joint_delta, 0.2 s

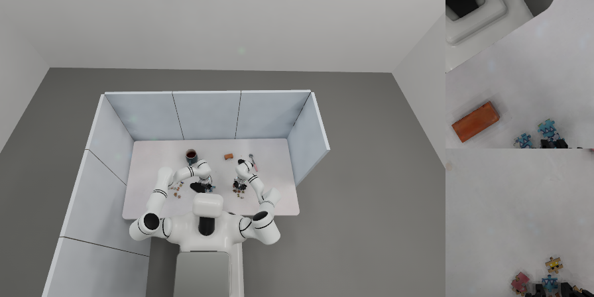R joints 40 109 -107 -67 -143 -90 235, 336 -194 18, 0 0 -100, -41 -91 0, 25. L joints -75 -112 141 50 109 74 -29, 331 35 41, 0 0 -100, 51 86 0, 13. Camera -163 -49 1430, 50 -2 -87, 0 -100 2

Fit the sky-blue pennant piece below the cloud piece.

R501501499504499504498499 L455464504437480488736495
